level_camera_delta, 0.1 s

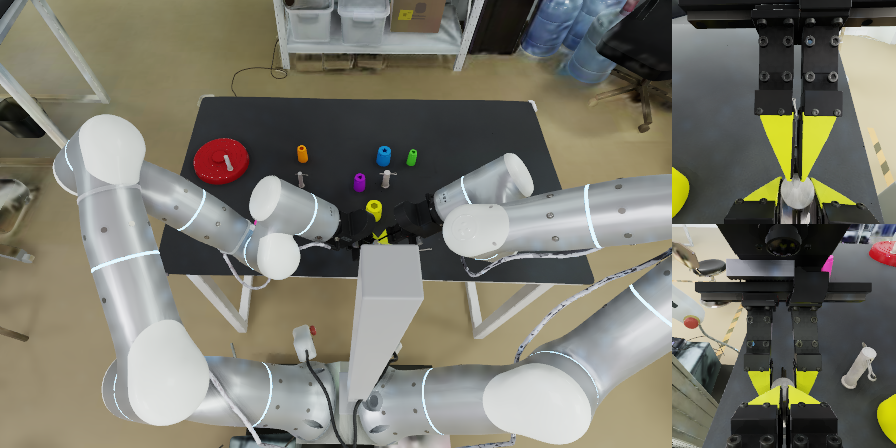R 117 896 468, -71 71 -5, -7 0 100, 3. L 94 920 465, 70 71 5, 7 -1 -100, 19. Camera 969, -1 87 50, 100 1 0

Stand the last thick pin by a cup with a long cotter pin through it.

R501501501500500500515 L500501501501500500517
